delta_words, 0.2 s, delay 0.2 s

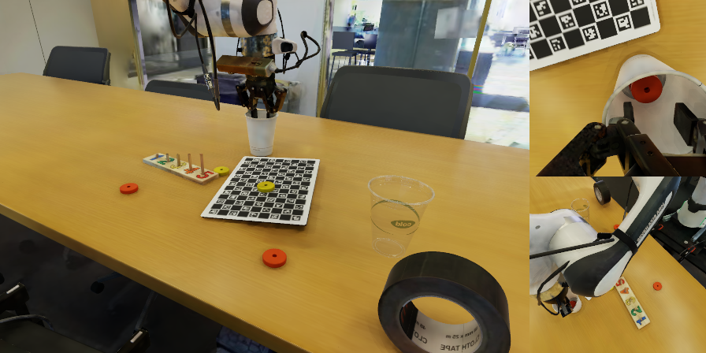R -5 261 886, 5 100 9, -87 0 50, 43. Camera 352, 0 43 90, 100 -1 0

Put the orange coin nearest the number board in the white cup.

R left 1 up 60 near 2 tipaway 0 open 1
